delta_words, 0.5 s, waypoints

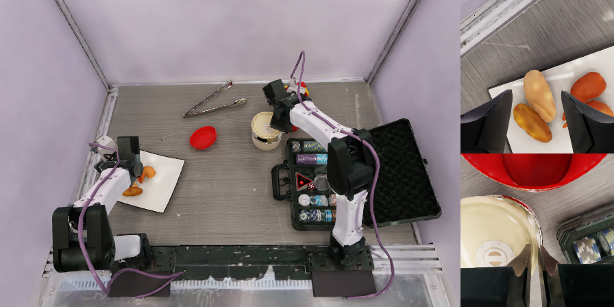R 162 861 603, 20 83 52, 91 3 -40, 7. L -406 882 433, -66 64 38, 57 10 82, 52. Camera 971, -2 87 50, 100 3 0

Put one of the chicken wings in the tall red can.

R right 1 down 6 near 1 tipnear 1 close 7 L right 1 away 3 tipaway 1 open 1
